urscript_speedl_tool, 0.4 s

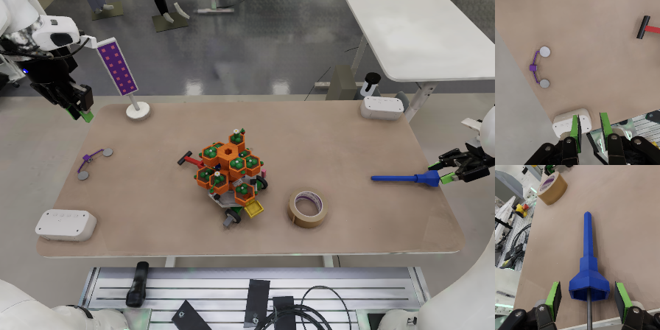R 561 682 418, -84 51 -18, 12 51 85, 69. L -403 438 446, 0 100 0, 96 0 -27, 28. Camera 721, -2 83 56, 100 2 0

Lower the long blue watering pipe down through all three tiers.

speedl(in_tool([0.000, 0.001, 0.010, 0.00, 0.00, 0.00]), a=5) # right
rq_move(50) # right
speedl(in_tool([0.000, 0.000, 0.000, 0.00, 0.00, 0.00]), a=5) # left
rq_move(172) # left
